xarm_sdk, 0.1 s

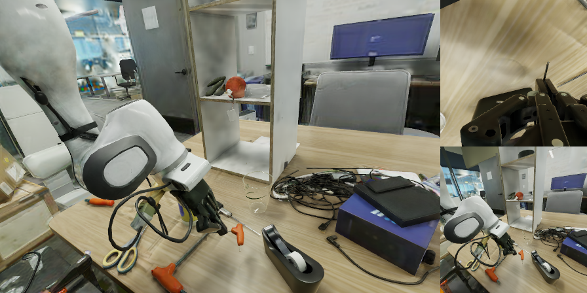R 426 -98 93, 24 -35 -91, 83 56 1, 1. Camera 125 -341 486, 73 54 -42, 56 -82 -8
arm.set_servo_cartesian([426.4, -98.4, 93.0, 179.6, 24.9, 124.0])
arm.set_gripper_position(14)

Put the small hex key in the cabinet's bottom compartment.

arm.set_servo_cartesian([449.6, -86.1, 150.1, 173.0, 14.6, 133.2])
arm.set_gripper_position(0)
